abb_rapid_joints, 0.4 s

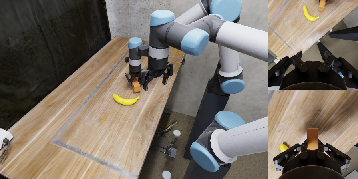R joints -171 -68 109 -130 -90 62, 524 -27 58, -1 0 -100, -79 -61 1, 35. L joints -205 -118 117 -89 -90 18, 326 248 304, 0 0 -100, -67 -74 0, 85. Camera 191 826 790, 28 -70 -65, -93 -37 0
T_ROB_R: MoveAbsJ [-170.7,-68.1,108.6,-129.8,-89.8,62.0], vmax, fine, tool0;
T_ROB_R: g_MoveTo 34.6;
T_ROB_L: MoveAbsJ [-204.5,-117.6,116.7,-89.4,-90.1,18.0], vmax, fine, tool0;
T_ROB_L: g_MoveTo 85.0;

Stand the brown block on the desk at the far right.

T_ROB_R: MoveAbsJ [-170.7,-68.8,108.2,-129.0,-89.9,62.0], vmax, fine, tool0;
T_ROB_R: g_MoveTo 20.8;
